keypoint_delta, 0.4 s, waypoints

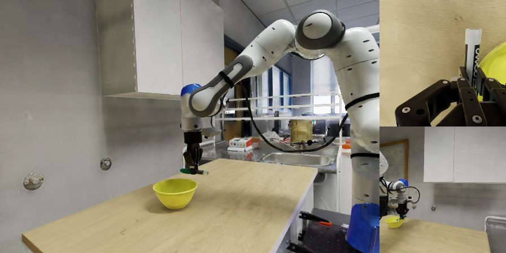R 10 230 873, 0 100 -2, -46 -2 -89, 17. Camera 340, 0 5 100, 100 4 0

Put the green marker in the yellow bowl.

R441499438493500488508501518
